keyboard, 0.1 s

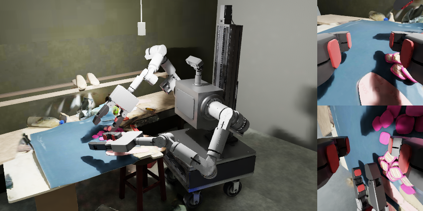R -364 757 1668, -60 73 -33, 64 68 35, 106. L -369 787 1528, -85 23 48, 49 0 87, 106. Base. Camera 855, 0 34 94, 100 0 0

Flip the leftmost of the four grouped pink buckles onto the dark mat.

R> a1 s1
